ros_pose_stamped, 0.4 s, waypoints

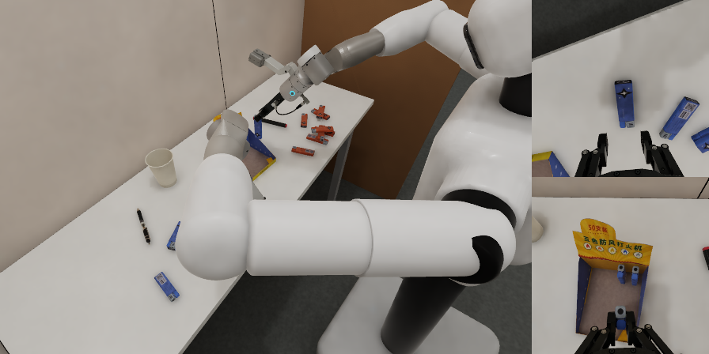R 579 -44 182, 60 19 -78, 18 -98 -10, 12. L 452 214 84, 10 -5 -99, 20 98 -3, 39. Camera 64 535 750, 44 -51 -74, -77 -64 -1
right_pose: {position: {x: 0.5792, y: -0.0441, z: 0.1817}, orientation: {x: -0.941, y: -0.067, z: -0.323, w: 0.077}}
right_gripper: {position: 0.0116}
left_pose: {position: {x: 0.4521, y: 0.2138, z: 0.0837}, orientation: {x: 0.100, y: 0.994, z: -0.021, w: 0.050}}
left_gripper: {position: 0.0387}

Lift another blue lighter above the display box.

right_pose: {position: {x: 0.5853, y: -0.0507, z: 0.1756}, orientation: {x: -0.935, y: -0.007, z: -0.355, w: 0.009}}
right_gripper: {position: 0.0000}
left_pose: {position: {x: 0.4527, y: 0.2174, z: 0.0690}, orientation: {x: 0.087, y: 0.996, z: -0.001, w: 0.006}}
left_gripper: {position: 0.0397}
